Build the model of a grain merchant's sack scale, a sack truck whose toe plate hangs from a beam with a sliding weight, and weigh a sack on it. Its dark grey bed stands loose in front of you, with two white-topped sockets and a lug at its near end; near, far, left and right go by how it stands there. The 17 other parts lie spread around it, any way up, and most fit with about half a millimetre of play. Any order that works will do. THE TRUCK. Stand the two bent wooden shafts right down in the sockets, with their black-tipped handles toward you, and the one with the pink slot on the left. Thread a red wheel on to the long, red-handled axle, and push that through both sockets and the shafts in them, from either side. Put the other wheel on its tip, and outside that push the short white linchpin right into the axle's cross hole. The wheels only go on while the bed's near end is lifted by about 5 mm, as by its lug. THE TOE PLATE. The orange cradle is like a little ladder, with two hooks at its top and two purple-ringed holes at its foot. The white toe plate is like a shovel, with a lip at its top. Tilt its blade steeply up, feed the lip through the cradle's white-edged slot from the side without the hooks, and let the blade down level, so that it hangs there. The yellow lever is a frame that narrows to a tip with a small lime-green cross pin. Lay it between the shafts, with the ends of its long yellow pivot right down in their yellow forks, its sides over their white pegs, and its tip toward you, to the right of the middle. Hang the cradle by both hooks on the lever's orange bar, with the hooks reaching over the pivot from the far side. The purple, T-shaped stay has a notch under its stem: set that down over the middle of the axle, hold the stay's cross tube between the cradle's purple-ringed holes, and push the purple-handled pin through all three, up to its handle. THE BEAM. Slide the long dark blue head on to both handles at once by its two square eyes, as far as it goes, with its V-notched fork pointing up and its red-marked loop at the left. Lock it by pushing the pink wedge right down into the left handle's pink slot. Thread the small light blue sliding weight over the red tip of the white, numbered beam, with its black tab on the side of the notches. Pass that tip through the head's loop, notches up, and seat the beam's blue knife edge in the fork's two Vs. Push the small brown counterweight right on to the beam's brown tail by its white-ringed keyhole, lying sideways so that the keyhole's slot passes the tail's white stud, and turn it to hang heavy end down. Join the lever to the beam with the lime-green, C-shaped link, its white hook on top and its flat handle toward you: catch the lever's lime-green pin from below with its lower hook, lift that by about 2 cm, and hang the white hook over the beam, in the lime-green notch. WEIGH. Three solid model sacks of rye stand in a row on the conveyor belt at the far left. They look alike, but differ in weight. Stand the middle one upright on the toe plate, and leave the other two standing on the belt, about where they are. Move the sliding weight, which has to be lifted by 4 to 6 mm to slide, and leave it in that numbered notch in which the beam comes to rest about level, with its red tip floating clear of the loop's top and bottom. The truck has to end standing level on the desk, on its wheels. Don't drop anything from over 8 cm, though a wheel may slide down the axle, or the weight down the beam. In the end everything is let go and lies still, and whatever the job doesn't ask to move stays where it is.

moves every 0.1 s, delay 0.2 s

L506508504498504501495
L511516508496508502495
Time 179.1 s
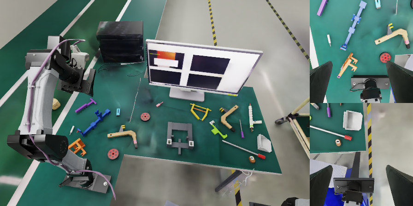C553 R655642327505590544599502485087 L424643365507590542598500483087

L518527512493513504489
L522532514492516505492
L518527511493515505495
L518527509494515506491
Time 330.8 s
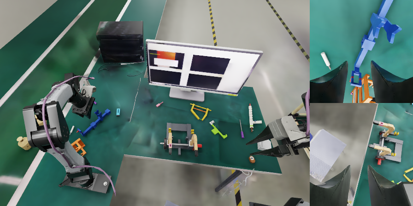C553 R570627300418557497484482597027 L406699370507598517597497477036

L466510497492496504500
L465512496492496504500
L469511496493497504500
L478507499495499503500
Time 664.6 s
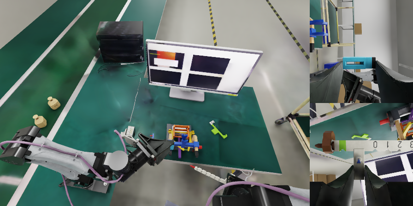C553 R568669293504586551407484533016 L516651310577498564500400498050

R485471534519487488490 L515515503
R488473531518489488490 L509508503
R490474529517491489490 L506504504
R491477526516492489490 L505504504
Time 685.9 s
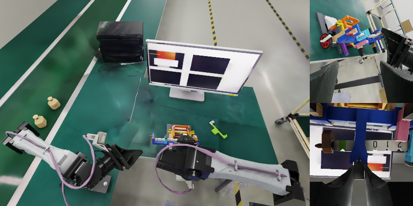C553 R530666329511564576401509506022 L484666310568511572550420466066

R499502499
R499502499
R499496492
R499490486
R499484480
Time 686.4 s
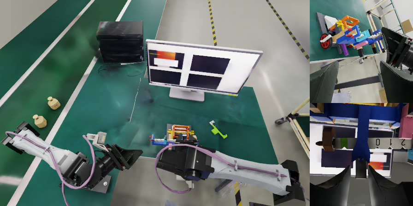C553 R531665329511563577401510507027 L484666310568511572550420466066

R499482477499501503500
R513483482498505508500
R526485488496510513500
R529488493496510512500
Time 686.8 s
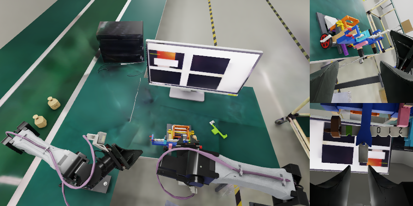C553 R531660322511564576401510506027 L484666310568511572550420466066

R529485500495512516500
R528488507495515519500
R526495511493518521500
R524498515493519522500
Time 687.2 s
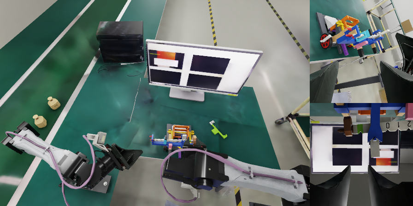C553 R537658321511567573401499515027 L484666310568511572550420466066

R522499514492519522500
R520500513492519522500
R519500512492519523500
R519501512493520523500
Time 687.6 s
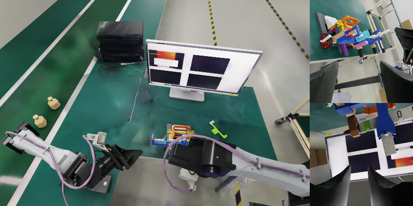C553 R543659327510573568408482534027 L484666310568511572550420466066

R519501512493520522500
R518501512493520522500
R517502511492520523500
R517502510492520523500
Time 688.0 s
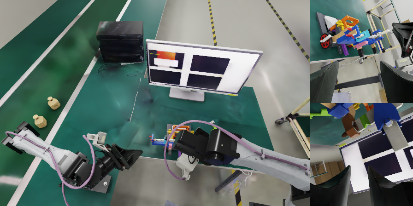C553 R547660333508577563421466552027 L484666310568511572550420466066

R516501510493520523500
R515501510493520523500
R515501510493519523500
R515500509493519523500
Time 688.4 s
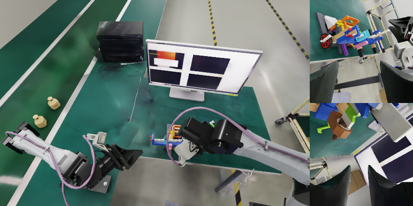C553 R551662337505581559439456566027 L484666310568511572550420466066

R515500509493519523500
R514501509493520523500
R514504510492520523500
R514506510492520522500
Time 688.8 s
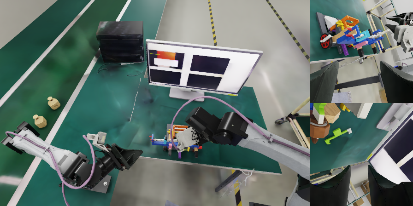C553 R556665344499584555465448578027 L484666310568511572550420466066

R514507509492519521500
R513507508493519520500
R514510509492519520500
R515512510492520521500
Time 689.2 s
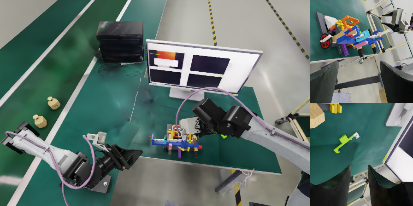C553 R560669349495586551491449585027 L484666310568511572550420466066

R517516511492521521500
R518517510492521520500
R519520509491521520500
R520521509491521520500
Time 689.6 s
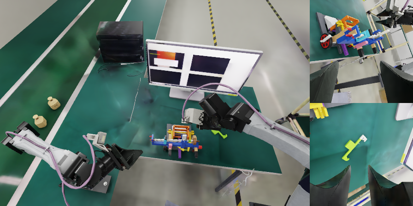C553 R567677355491587548518454587027 L484666310568511572550420466066

R522523508491521519500
R522524507491521519500
R514514501494515515500
R514514500494515515500
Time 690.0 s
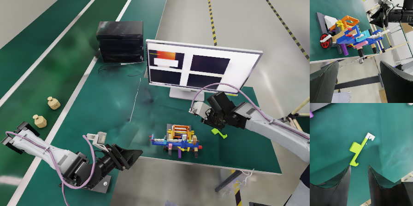C553 R575688360488589545544464583027 L484666310568511572550420466066

R516517502494516516500
R514511500494513513500
R518513500494515514500
R515514501495515515500
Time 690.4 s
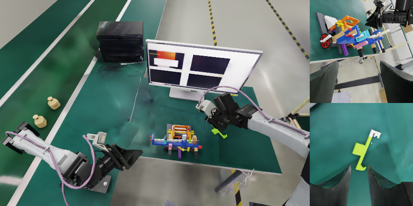C553 R582697362486590542560474576027 L484666310568511572550420466066

R514513497494513513500
R514510497495513512500
R510508498496511512500
R510508497496511511500
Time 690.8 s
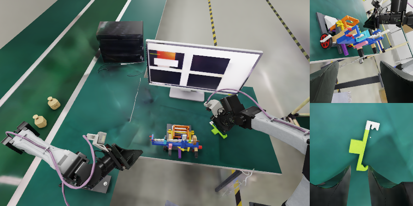C553 R587703363484590541572482567027 L484666310568511572550420466066

R509506497496510510500
R505502497497507509500
R504501496498506508500
R504501497498505508500
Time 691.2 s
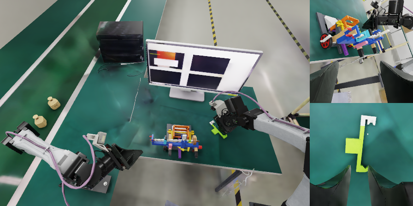C553 R591707363482590540578489561027 L484666310568511572550420466066

R505502496498505507500
R505501497498505507500
R505501497498505507500
R504500497499505507500
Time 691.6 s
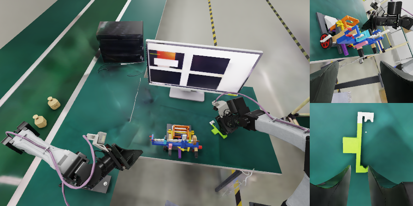C553 R593710362481590539582493557027 L484666310568511572550420466066

R502498497499504506500
R500496496499502505500
R499494498500501505500
R499494498500501504500
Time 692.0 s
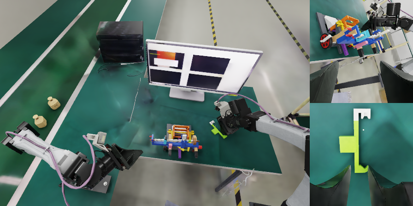C553 R594711362480590539584495554027 L484666310568511572550420466066

R500494498500501504500
R500494499500501504500
R499493499
R499494500
